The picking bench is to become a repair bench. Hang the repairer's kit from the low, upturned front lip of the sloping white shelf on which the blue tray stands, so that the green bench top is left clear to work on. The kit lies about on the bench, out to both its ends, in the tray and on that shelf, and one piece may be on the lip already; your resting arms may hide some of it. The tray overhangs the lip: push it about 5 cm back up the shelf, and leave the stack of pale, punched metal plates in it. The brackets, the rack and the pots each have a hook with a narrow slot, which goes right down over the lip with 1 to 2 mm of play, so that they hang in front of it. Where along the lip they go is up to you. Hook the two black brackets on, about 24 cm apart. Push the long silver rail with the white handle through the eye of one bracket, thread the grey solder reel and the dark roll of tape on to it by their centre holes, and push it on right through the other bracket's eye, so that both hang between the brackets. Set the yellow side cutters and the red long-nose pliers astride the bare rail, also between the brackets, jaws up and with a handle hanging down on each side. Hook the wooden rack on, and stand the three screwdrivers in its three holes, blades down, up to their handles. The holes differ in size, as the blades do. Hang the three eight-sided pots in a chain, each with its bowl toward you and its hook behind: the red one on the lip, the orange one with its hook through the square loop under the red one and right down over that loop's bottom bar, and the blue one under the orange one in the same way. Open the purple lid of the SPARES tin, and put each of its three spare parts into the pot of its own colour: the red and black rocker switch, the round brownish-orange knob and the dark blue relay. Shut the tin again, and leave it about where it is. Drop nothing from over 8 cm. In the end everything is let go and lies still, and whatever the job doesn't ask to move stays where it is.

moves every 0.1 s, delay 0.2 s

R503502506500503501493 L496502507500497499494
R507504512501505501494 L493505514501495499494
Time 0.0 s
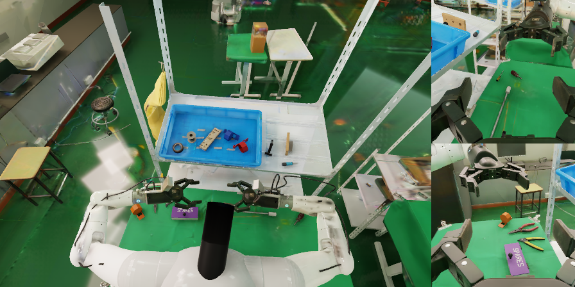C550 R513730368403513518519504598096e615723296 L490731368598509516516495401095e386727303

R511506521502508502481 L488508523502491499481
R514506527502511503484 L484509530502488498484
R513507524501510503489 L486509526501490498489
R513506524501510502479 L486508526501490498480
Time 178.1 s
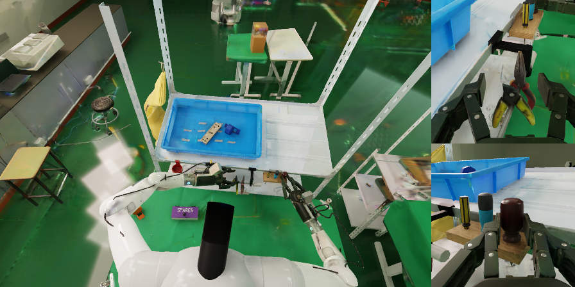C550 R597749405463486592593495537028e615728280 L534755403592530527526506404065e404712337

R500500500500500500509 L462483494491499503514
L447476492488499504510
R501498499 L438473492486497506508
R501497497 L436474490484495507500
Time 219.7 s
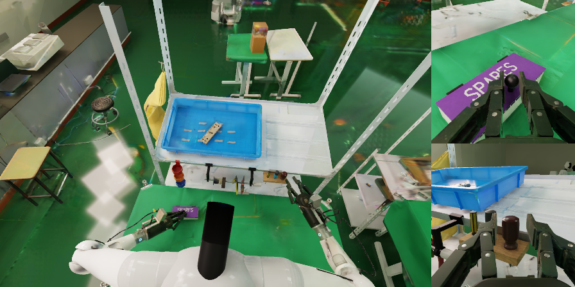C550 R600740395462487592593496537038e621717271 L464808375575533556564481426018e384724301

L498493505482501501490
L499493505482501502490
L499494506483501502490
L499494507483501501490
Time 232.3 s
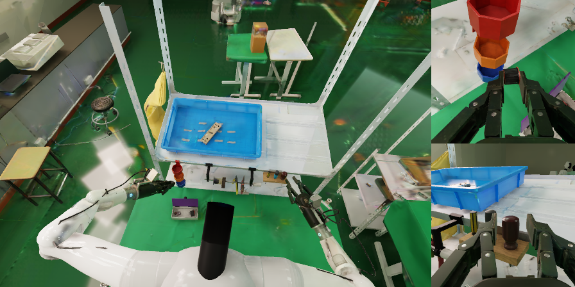C550 R600740395462487592593496537038e621717271 L444777408560554559573494432019e376692303

L496501502
hold
hold
hold
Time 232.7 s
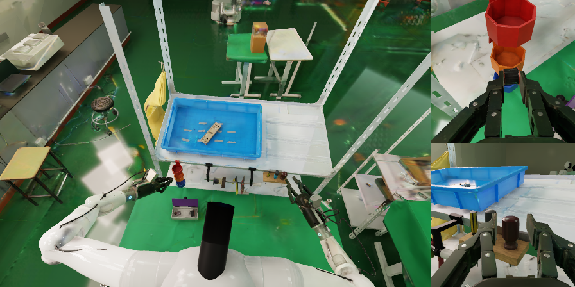C550 R600740395462487592593496537038e621717271 L442777410559551563574498432019e375696302

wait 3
L503500503
L505500506
L510500510
L512501513
L512502513
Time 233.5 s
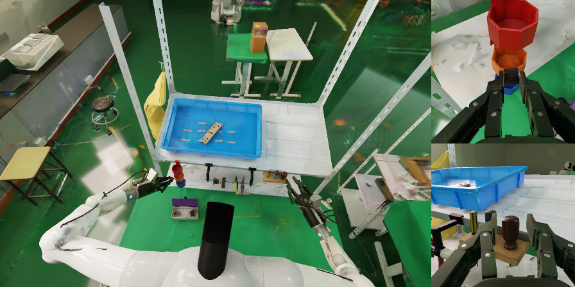C550 R600740395462487592593496537038e621717271 L444777413559551563574498433019e376696303

L510503512
L506503507
L505503506
L505504507
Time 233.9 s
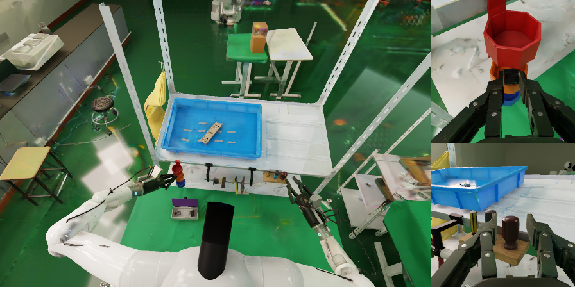C550 R600740395462487592593496537038e621717271 L448778417559551563574498432019e378697308

L506504506
L505504505
L504504505
L504504505
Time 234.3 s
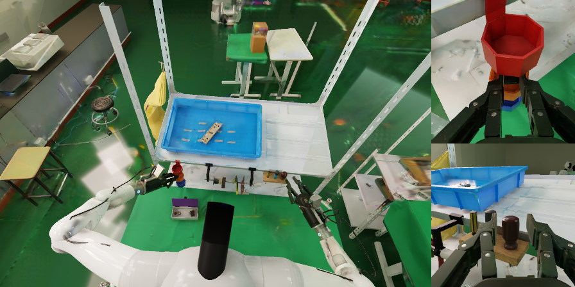C550 R600740395462487592593496537038e621717271 L450779419559551563574499432019e379698310

L503503504
L503503504
L501502503
hold
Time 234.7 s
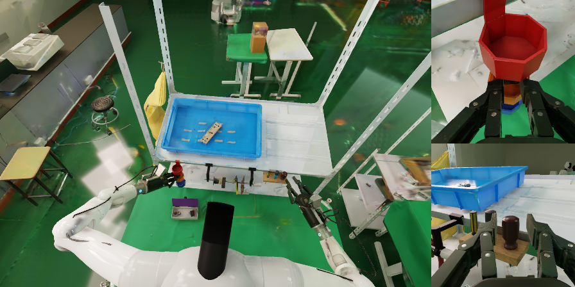C550 R600740395462487592593496537038e621717271 L452780421559551563574498433019e380699312

hold
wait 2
L501500500500500500514
L501500500500500500510
L501500500500500500508
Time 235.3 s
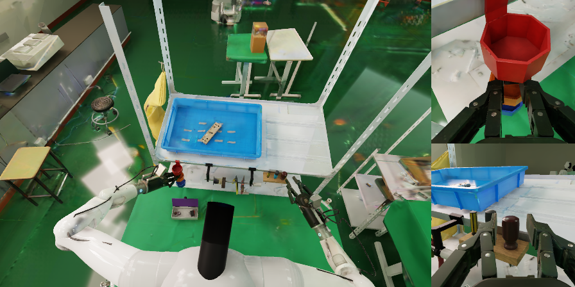C550 R600740395462487592593496537038e621717271 L452780421559551563574499433020e380699312

hold
hold
hold
L500500499
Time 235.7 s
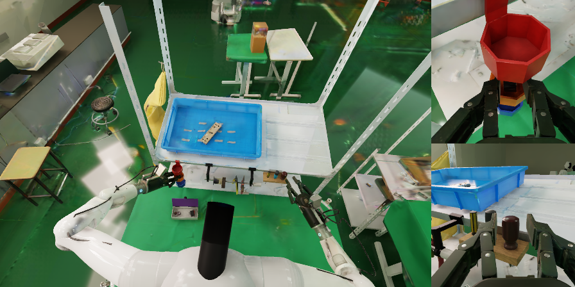C550 R600740395462487592593496537038e621717271 L452780421559551563574499433028e379699311

L499499499
L496497495
L493496492
L487495486
L483494482
L482498475500504504505
L484503470500508508505
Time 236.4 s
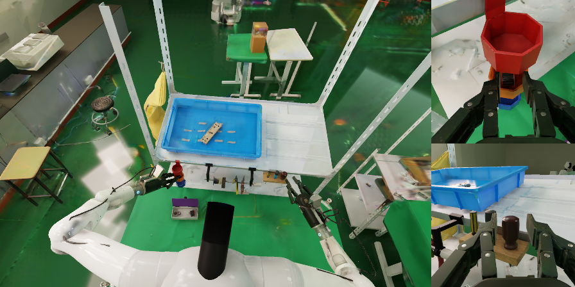C550 R600740395462487592593496537038e621717271 L448778416559551563574498433028e378697308

L492509466499518515509
L498514464499525520506
L505515463500532523500
L508518460499535524500
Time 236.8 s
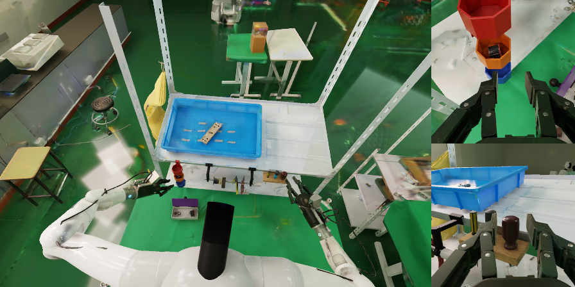C550 R600740395462487592593496537038e621717271 L444781403561562549555511417037e378692307

L509518462498536523500
L508518462497537522500
L507518468498537522500
L508517475500536521500e533489543
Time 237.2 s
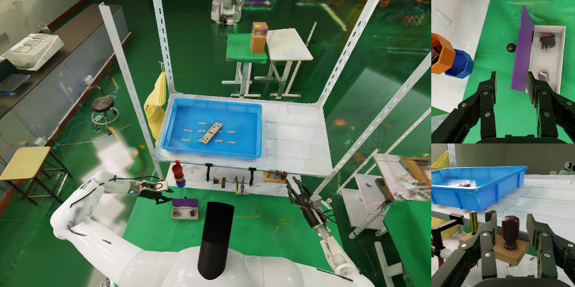C550 R600740395462487592593496537038e621717271 L446788387554582517501519402037e385686321

L507517484502536521500e535491539
L508518491504537521500
L508518494505538520500
L507517495505538520500
